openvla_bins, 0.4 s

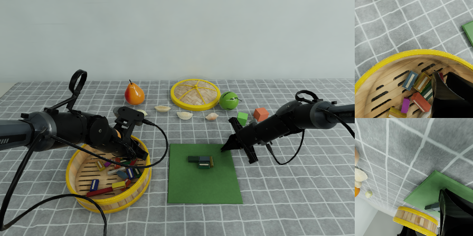R 152 100 610, -60 52 60, 31 85 -42, 0. L -130 100 559, 18 40 90, 90 31 -32, 17. Camera 507, 0 -73 -68

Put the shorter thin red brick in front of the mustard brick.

128 128 128 128 128 128 0 129 132 134 128 128 128 43
